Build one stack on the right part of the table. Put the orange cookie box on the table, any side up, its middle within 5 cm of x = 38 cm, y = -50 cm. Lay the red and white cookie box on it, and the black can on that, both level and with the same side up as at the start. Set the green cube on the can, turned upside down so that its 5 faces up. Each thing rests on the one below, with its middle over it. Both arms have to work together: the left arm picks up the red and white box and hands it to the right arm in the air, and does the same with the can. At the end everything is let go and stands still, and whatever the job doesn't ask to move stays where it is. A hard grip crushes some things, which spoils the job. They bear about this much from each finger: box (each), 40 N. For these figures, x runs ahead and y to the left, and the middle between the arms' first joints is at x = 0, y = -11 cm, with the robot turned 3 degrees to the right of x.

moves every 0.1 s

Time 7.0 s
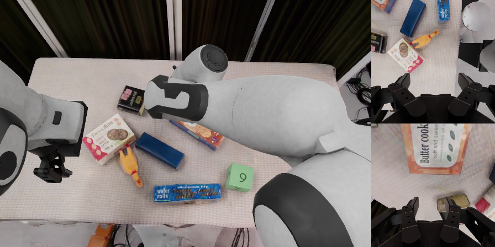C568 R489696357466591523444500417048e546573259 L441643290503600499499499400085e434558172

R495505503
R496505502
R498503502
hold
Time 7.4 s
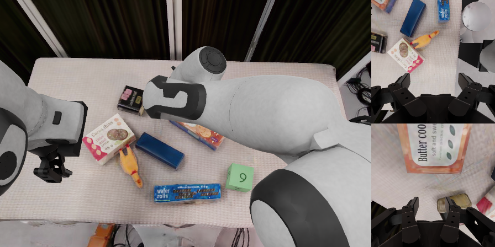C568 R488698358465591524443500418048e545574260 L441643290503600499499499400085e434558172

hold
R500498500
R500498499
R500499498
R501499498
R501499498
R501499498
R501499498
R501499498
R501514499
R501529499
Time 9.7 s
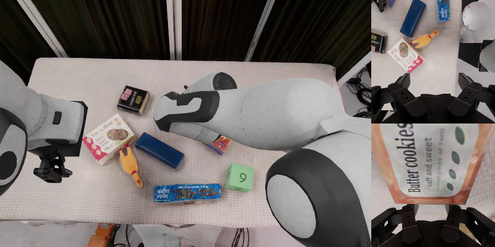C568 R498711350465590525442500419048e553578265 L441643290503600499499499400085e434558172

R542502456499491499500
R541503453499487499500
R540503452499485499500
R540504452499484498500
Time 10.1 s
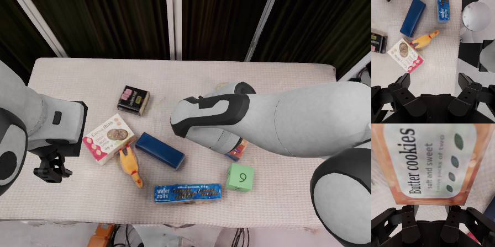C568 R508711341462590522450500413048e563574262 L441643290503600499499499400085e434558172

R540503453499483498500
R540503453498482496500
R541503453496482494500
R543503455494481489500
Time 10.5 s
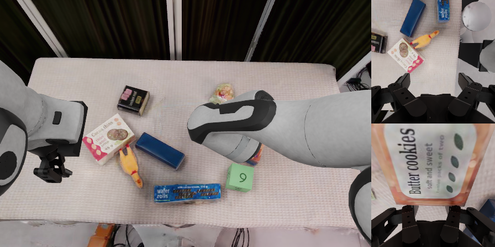C568 R518711332462591517463502407048e570570257 L441643290503600499499499400085e434558172

R545502455493481485500
R548502457493482482500
R549501459493482480500
R549500461494484480500
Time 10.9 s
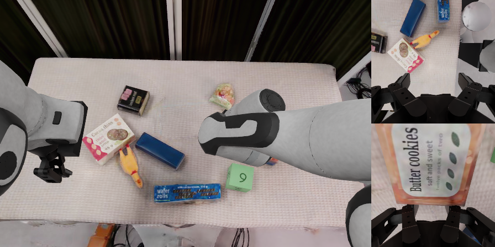C568 R530712324474596508480502402048e566565251 L441643290503600499499499400085e434558172

R550500463494485481500
R551499471495492485500
R552499478495498489500
R553499487496506494500
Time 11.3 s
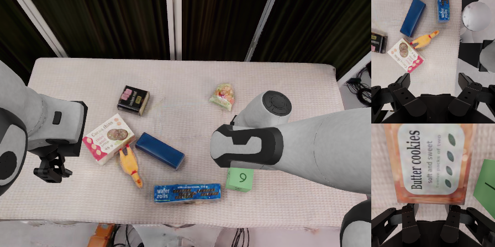C568 R543712318487599504487502401048e564562247 L441643290503600499499499400085e434558172

R551499494497512498500
R547498500498516502500
R543499502499520505500
R538499504500520506500
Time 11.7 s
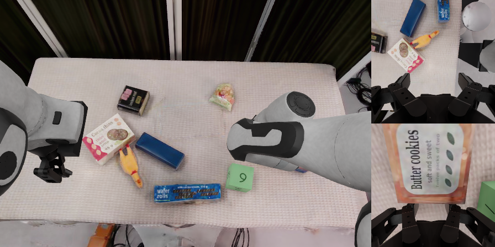C568 R556712319486599506471501404048e567562246 L441643290503600499499499400085e434558172

R532499506501518506500
R521499505501513505500
R517500505501510505500
R513501504501509504500
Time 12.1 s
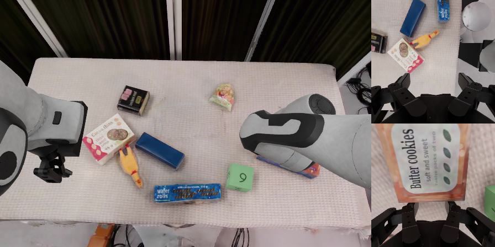C568 R564711321483598509456501410048e571561245 L441643290503600499499499400085e434558172

R513502504501508504500
R511503503501505503500
R510503503501504503500
R510504503501504502500
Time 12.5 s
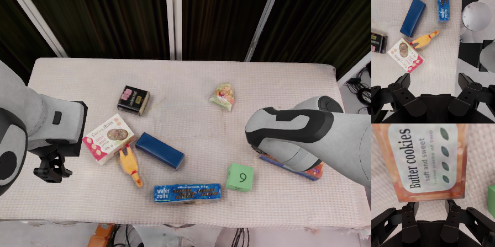C568 R566711321481597512449500414048e573561245 L441643290503600499499499400085e434558172

R511504503501505503500
R511505504501505503500
R510505503501504503500
R508505503501502502500
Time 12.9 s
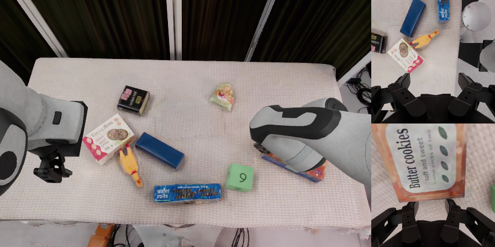C568 R569710322480597514445500417048e574562245 L441643290503600499499499400085e434558172

R505505502
R502505502
R501505502
R501505502
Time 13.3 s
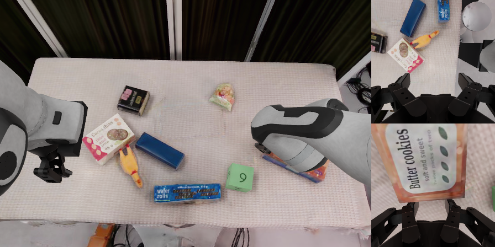C568 R569710322480597514444500417048e574562245 L441643290503600499499499400085e434558172

R501505502
R502504502
R502503501
R502502501
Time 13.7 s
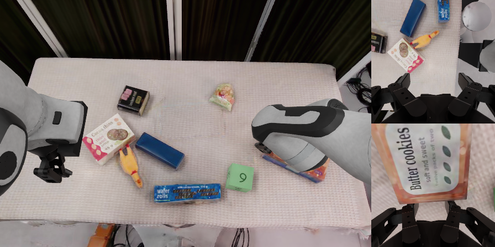C568 R570711322479597514445500417048e576562245 L441643290503600499499499400085e434558172

hold
hold
hold
hold
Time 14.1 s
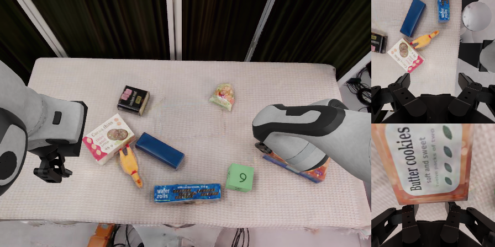C568 R570712322479597514445500417048e576563246 L441643290503600499499499400085e434558172

R495492502500499500500 L498505501500501499460
R490485505500498500500 L497509502501501497460
R487473507500492500500 L495514504501502496460
R485462506500487500500 L494518505502502494460
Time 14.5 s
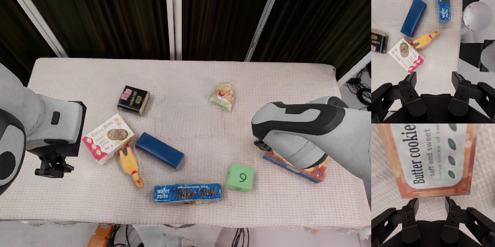C568 R568709325478596515447501415048e575562245 L440643290504600500498500400058e434558172

R485455503500480499500 L494522505502502493460
R486453500500476499500 L495523505502502493460
R485462496500473499460 L496523504501503493460
R485472494500472499460 L497522504501503493465
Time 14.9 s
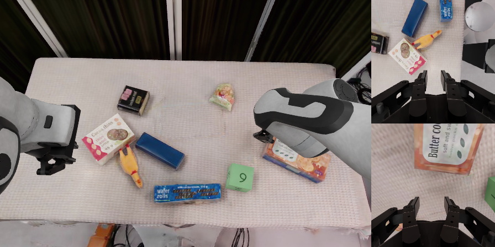C568 R564699328474596512466503406041e572558239 L437648291508600502497502400021e433558173

R484484492500472499460 L497522505502503492475
R484491492500472499464 L497522506502503492484
R484495493500472500473 L497522505502503492493
R484496494500472500482 L498522505502503492500
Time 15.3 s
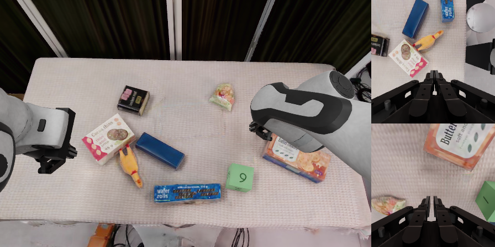C568 R558696327471595508492506400005e570558238 L435653292514599503495504400001e432557175

R484497495500471501492 L498522505502503492500
R483498496500471501500 L499522505502503493500
R483499497500472501500 L499522506502503493499
R483499497500472502500 L499522506502502493499
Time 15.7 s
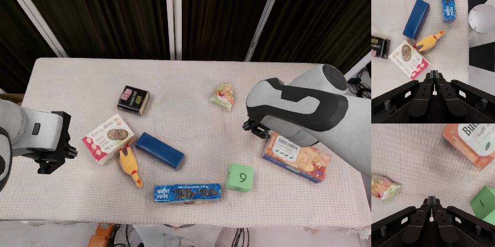C568 R552695327468595503519510402002e570558239 L434657294519598505493506400001e431556178

R483500497501472502499 L499522506502502492499
R484500497501472503499 L498523505502503492499
R484500497501472503499 L498523505502503493499
R484500497501472503499 L498523505503503493499
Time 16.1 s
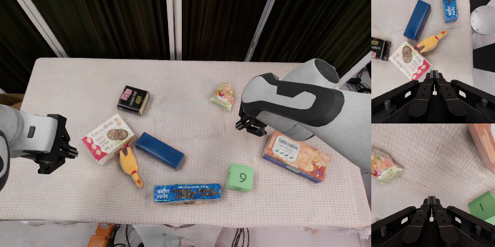C568 R547695328464593498544515411002e571559241 L432662295525597506492508401001e429555182

R482499498502472503499 L498522506503502493499
R480499498502472503499 L498522506503502493499
R477499498502472503499 L497522506502502493499
R476500498502472504499 L497523505502503494499
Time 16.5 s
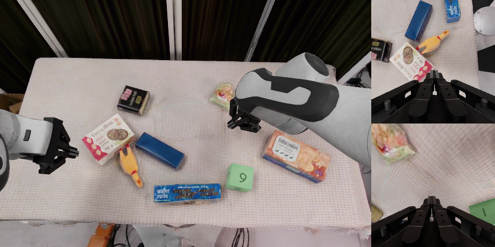C568 R540695329461592494564522427002e572561244 L431667296530595508491511401001e427553186

R475500498502472504499 L497523505502503494499
R476500498502472504499 L496523506503503494499
R476500498503473505499 L496523506503502494499
R476500498503473505499 L496523506503502494499
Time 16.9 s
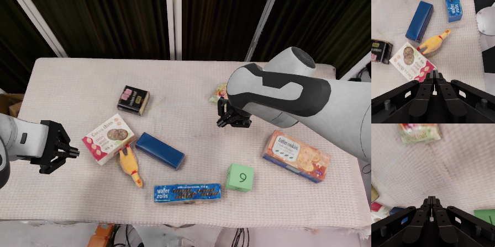C568 R531695330458590489579531447002e573563247 L429671297536593510490514402001e425552191

R476500498503473505499 L496523505502502494499
R476501497503473505499 L495523505502502495499
R476501498503473505499 L494523506502502495499
R476501498504473506499 L494522507503502495499
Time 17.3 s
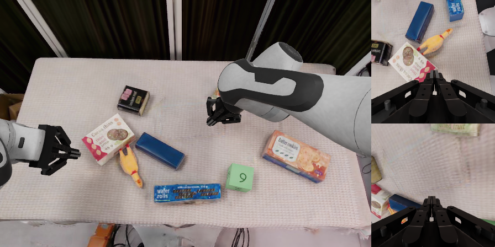C568 R522694331455588484587539470002e575566251 L428677298541590511489517402001e423552197

R475501498504473506499 L493522508503503495499
R474501498504473506499 L492521508502503496499
R468501498503476505499 L492521509502502496499
R462502499502479504499 L491521509502502497499
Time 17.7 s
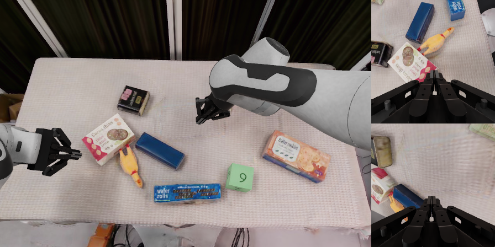C568 R513694332452585480587548493002e576569255 L427681299547588513489520403001e422551203

R469502498501485502499 L492517508502502498499
R465503498500488500499 L492516507
R463503499499490499499 L493515507501502498499
R459503500499491498499 L493515507502501498499
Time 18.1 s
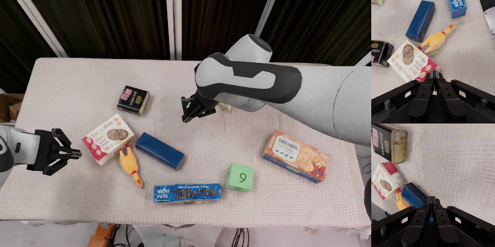C568 R502693333450584478585552503002e574572259 L426684300549586514488522403001e422551209

R454503501499492498499 L493516506502502497499
R453503501499493498499 L494516505501502498499
R452504502499494497499 L494516505501502497499
R467505502498496496499 L496512504
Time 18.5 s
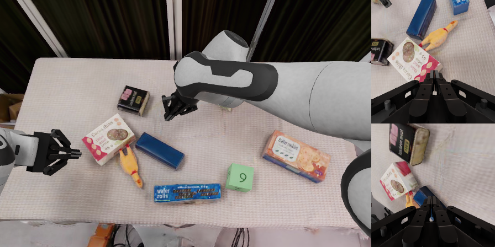C568 R487693334449583475583554510002e570576263 L424688301551585516489525404001e423551215

R467505503498497496499 L496512504500502497499
R465506504498498495499 L496511504500502497499
R463506504498498495499 L496512504500502496499
R469506502498499494499 L497511504500502497499
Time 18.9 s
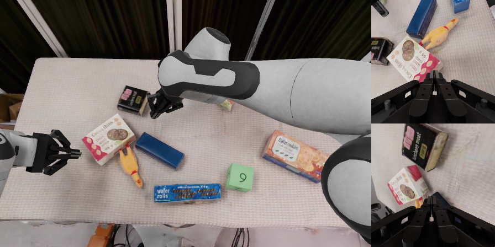C568 R476692335449582474583555511002e566580267 L423690302553583516489526404001e425551219

R472506501499499494499 L497510504500502497499
R478507501499499494499 L498509504500502498499
R481507502499499494499 L498508503500502497499
R483507502499500494499 L498508503500502498499
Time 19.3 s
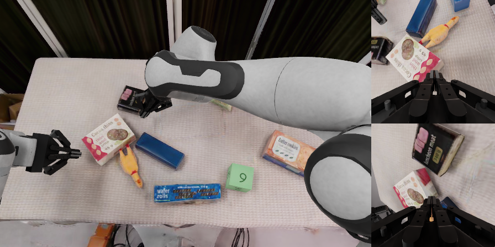C568 R468692336448582474582556511002e563582269 L423692302554583516488526404001e427552223

R486507501499500494499 L498507502500502498499
R488506500499500494499 L499507502
R490506500499499493499 L499506502
R491506500499499493499 L499505502501501497499
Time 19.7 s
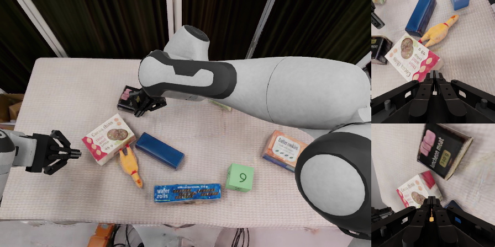C568 R464692337448581474582556511002e560584270 L422693303554582516488527404001e427552226

R492506500499499493499 L499505502501501497499
R492506499499499493499 L499505502
R495505498499499494499 L499505501
R498505497499499494499 L499504501
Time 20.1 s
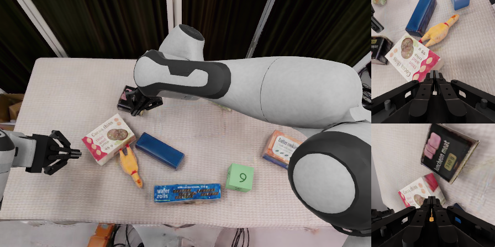C568 R462692338448581474582556511002e559585271 L422693303555582516488527405001e428552227

R501505496499499493499 L500503501
R502505496499499493499 L500502501
R502505496499499493499 L500502502
R501505496499499493499 L499503501
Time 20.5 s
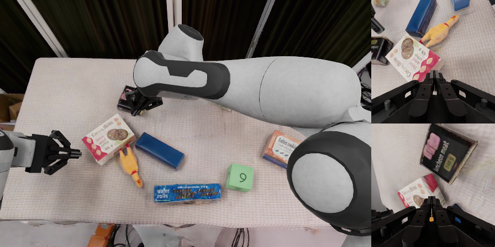C568 R462693338449582474583554511002e558585271 L422693303556581517488528405001e428552228

R501504495499499494499 L499503501
R500502496499499496499 L500502500
R501500498
R503499500
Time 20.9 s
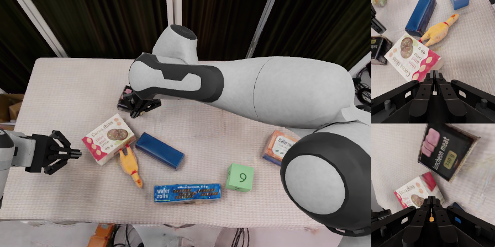C568 R461694337453584473585551511002e557586271 L422694303556581516487528405001e429553230

R503499501
R502499500
hold
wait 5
R500503497504501496499 L502504499
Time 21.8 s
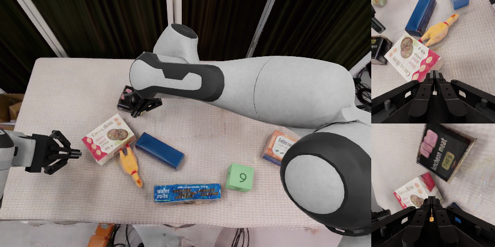C568 R462694337454584473586551511002e556585271 L422694303556581516487528405001e429553230

R500508496509501491499 L502510498
R500513495513502486499 L502515496
R500515494516503483499 L502521494
R500515493517503482499 L502525492498500501499
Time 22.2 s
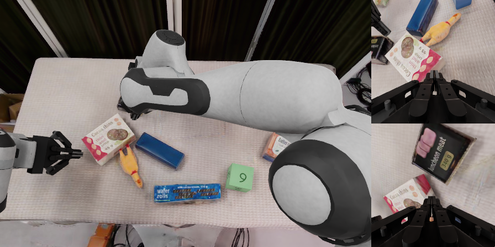C568 R461698336464592482591539515002e551583269 L422696303557580518489529405001e430553233

R502514494517503482499 L503527492
R504517495513503488499 L504530493
R506519496509503493499 L504532494
R507521498505502497499 L504531495
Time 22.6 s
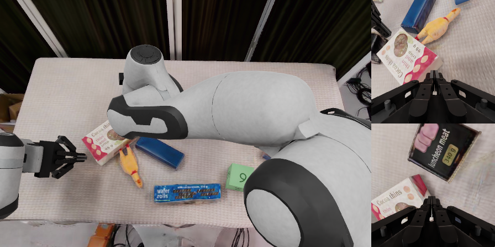C568 R460703333476597492595525518002e544581265 L424702302557580518490529405001e433556239

R509518501504502499499 L502526497
R505515500503502500499 L502522499
R501513498503502501499 L502518501
R498511497 L502514502
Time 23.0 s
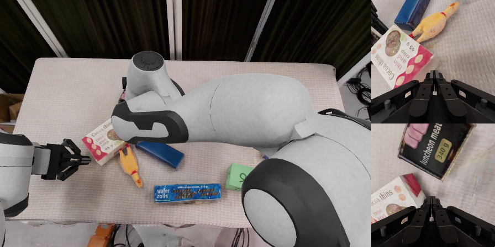C568 R462706332477597493596524518002e543581265 L425707301556581517489528405001e436558245

R496510497 L503511502
R495508497 L504508503
R494506497 L505506504
R494505497 L505505505
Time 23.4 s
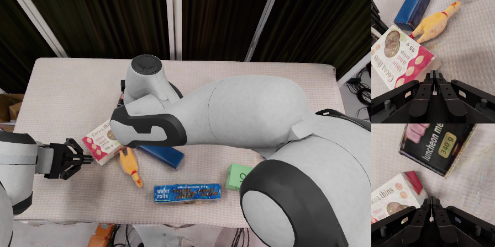C568 R460707331477597493595524518002e543581265 L427708302557581517489528405001e437559246

R495505498 L505505504
R495505498 L505505504
R495504498 L504505504
R495504498 L504505504
R495504498 L504505504
R495504498 L504505504
